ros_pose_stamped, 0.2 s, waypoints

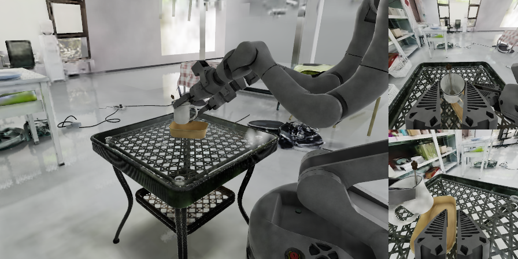R 675 -63 59, 71 31 -63, 28 -95 -16, 31. L 667 36 158, 76 -30 -57, -37 -93 0, 77. Camera 185 951 441, 40 -84 -36, -91 -42 0
right_pose: {position: {x: 0.6748, y: -0.0625, z: 0.0591}, orientation: {x: -0.899, y: -0.094, z: -0.408, w: 0.132}}
right_gripper: {position: 0.0313}
left_pose: {position: {x: 0.6666, y: 0.0360, z: 0.1582}, orientation: {x: 0.871, y: -0.168, z: 0.454, w: 0.085}}
left_gripper: {position: 0.0766}

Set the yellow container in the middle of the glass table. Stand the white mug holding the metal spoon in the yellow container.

right_pose: {position: {x: 0.6590, y: -0.0738, z: 0.0776}, orientation: {x: -0.900, y: -0.090, z: -0.406, w: 0.132}}
right_gripper: {position: 0.0326}
left_pose: {position: {x: 0.6647, y: 0.0246, z: 0.1567}, orientation: {x: 0.871, y: -0.168, z: 0.454, w: 0.086}}
left_gripper: {position: 0.0721}
